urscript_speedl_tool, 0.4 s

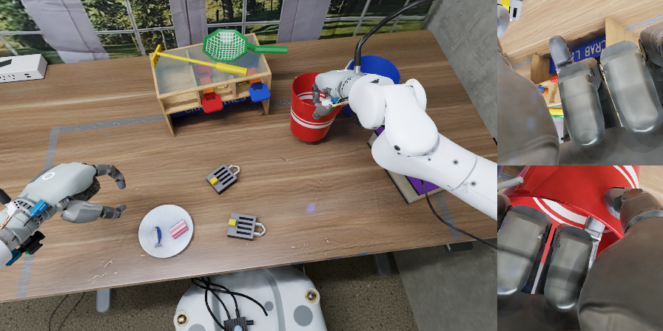R 159 621 473, -2 100 -1, -20 -2 -98, 0, tips -48 -156 227, -47 -163 228, -23 -143 136, -2 -144 133, 17 -150 125. L -261 592 241, 32 95 8, -21 -1 98, 36, tips -80 140 220, -80 186 221, -45 148 126, -24 151 123, -4 157 116. Camera 772, 0 89 47, 100 1 0

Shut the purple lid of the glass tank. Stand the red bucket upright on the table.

speedl(in_tool([0.005, -0.008, 0.058, 0.00, 0.01, 0.01]), a=5) # right
rq_move(255) # right
set_thumb([0.000, 0.000, 0.000]) # right
set_index([0.000, 0.000, 0.000]) # right
set_middle([0.000, 0.000, 0.000]) # right
set_ring([0.000, 0.000, 0.000]) # right
set_little([0.000, 0.000, 0.000]) # right
speedl(in_tool([-0.015, -0.004, 0.029, 0.04, 0.33, 0.08]), a=5) # left
rq_move(152) # left
set_thumb([0.000, 0.000, 0.000]) # left
set_index([0.000, 0.000, 0.000]) # left
set_middle([0.000, 0.000, 0.000]) # left
set_ring([0.000, 0.000, 0.000]) # left
set_little([0.000, 0.000, 0.000]) # left
